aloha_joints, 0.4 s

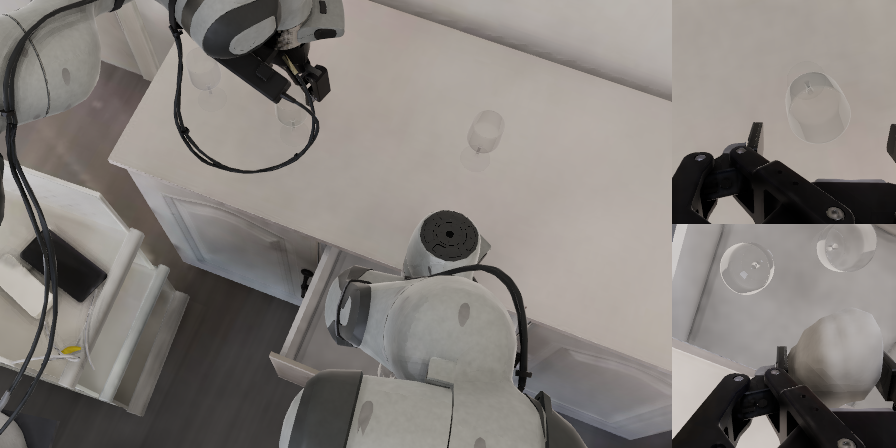R joints 4 -1 -7 -164 -2 163 -13, 358 -320 49, 0 0 -100, -22 98 0, 59. L joints -7 44 -30 -77 23 114 -11, 645 -49 163, 0 0 -100, 47 88 0, 88. Camera 40 -246 1213, 35 7 -94, 20 -98 0
[-0.124, 0.771, -0.531, -1.336, 0.397, 1.996, -0.196, 1.00, 0.077, -0.011, -0.123, -2.862, -0.034, 2.849, -0.221, 0.68]

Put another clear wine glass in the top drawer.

[-0.123, 0.791, -0.522, -1.360, 0.399, 2.040, -0.186, 1.00, 0.077, 0.067, -0.114, -2.853, 0.002, 2.918, -0.247, 0.23]
